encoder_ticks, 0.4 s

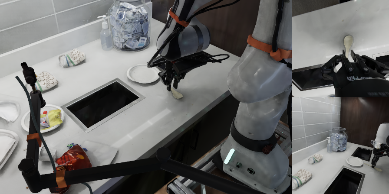R joints -10 8 0 -157 2 166 -2, 392 -66 22, 1 0 -100, 17 99 0, 31. Camera -218 600 726, 58 -49 -65, -64 -77 1
1939,2142,2052,267,2072,3939,2027,31

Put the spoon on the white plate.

1938,2163,2055,283,2089,3943,2023,30
